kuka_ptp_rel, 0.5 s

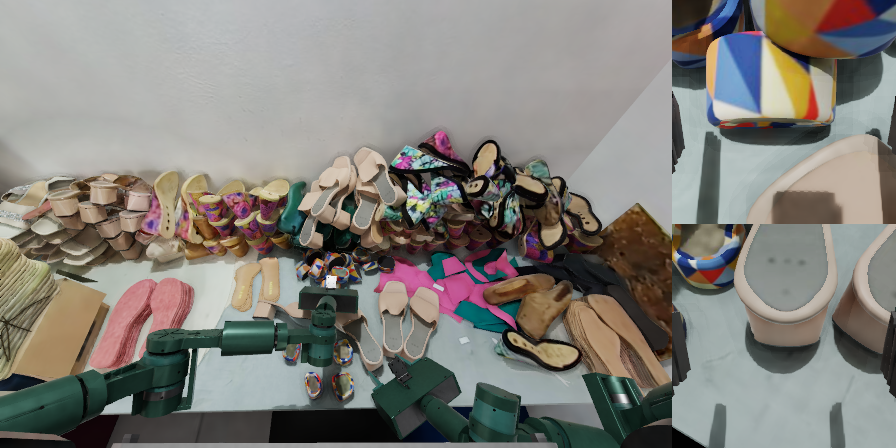R joints -96 79 23 -119 -31 81 51, 216 -122 101, 54 31 -79, 49 -87 -1, 70. L joints 50 108 -8 -45 0 69 -91, 447 11 50, 60 -5 -80, -8 -100 0, 75. Torso joints 19. Base. Camera 60 -1 836, 64 0 -77, 0 -100 0

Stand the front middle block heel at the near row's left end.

R: GRIP(69.6)
L: PTP_REL {A1 -1.40, A2 1.67, A3 3.32, A4 8.59, A5 -2.60, A6 -6.84, A7 -1.83}
L: GRIP(76.1)
